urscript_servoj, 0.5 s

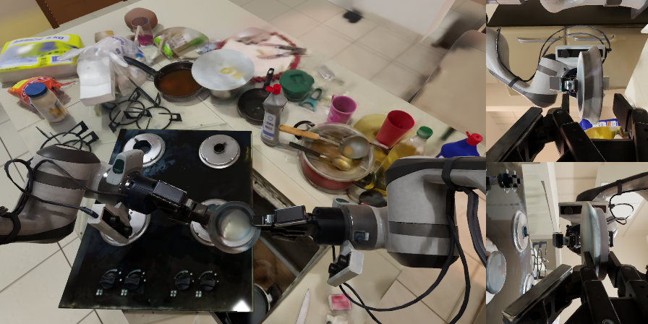R joints -1 -1 8 -158 97 93 -68, 333 -25 252, 0 100 0, 0 0 100, 20. L joints 7 11 -3 -142 -72 81 64, 347 86 252, -29 -96 1, 0 -1 -100, 50. Camera 150 0 764, 54 2 -84, 4 -100 0
servoj([-0.0184, -0.0180, 0.1400, -2.7643, 1.6957, 1.6246, -1.1782]) # right
rq_move(196) # right
servoj([0.1250, 0.1928, -0.0591, -2.4782, -1.2564, 1.4145, 1.1216]) # left
rq_move(110) # left

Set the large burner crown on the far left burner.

rq_move(255) # right
servoj([0.1054, 0.1850, -0.0767, -2.4897, -1.2814, 1.4396, 1.1236]) # left
rq_move(111) # left
